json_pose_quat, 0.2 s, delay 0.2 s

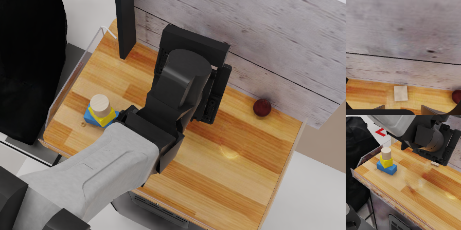R 359 -17 58, 80 6 -59, 8 -100 0, 60. Camera 56 -129 791, 31 16 -94, 44 -90 0
{"arm": {"position": [0.359, -0.017, 0.058], "rotation": [0.018, -0.892, -0.034, -0.450], "gripper": 0.060}}

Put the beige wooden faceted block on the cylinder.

{"arm": {"position": [0.356, -0.013, 0.054], "rotation": [0.017, -0.895, -0.030, -0.446], "gripper": 0.059}}
